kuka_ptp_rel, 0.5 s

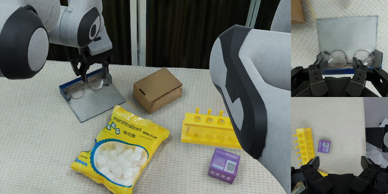R joints -1 -40 -1 -152 0 113 45, 337 -258 322, 0 0 -100, -100 2 0, 85. L joints -4 37 0 -101 0 138 91, 662 197 71, 0 0 -100, -63 78 0, 58. Camera -177 -109 973, 65 11 -75, 17 -98 0

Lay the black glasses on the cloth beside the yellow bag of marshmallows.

L: PTP_REL {A1 0.03, A2 1.65, A3 -0.03, A4 1.06, A5 0.04, A6 0.59, A7 -0.01}
